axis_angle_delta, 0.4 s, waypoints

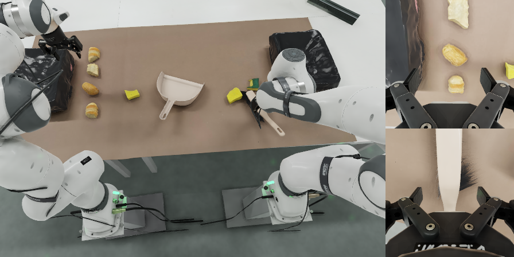R 316 -331 74, 2 0 -100, 34 -94 1, 88. L 548 495 202, 0 0 -100, 7 -100 0, 86. Camera -167 13 974, 41 -2 -91, -7 -100 0

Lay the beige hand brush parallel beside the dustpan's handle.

right position: 0.0 0.1 -2.6; rotation: -0.08 0.99 0.14 1.0; gripper: 7.4
left position: 0.0 -0.1 0.0; rotation: -0.05 -0.97 0.23 0.5; gripper: 8.6
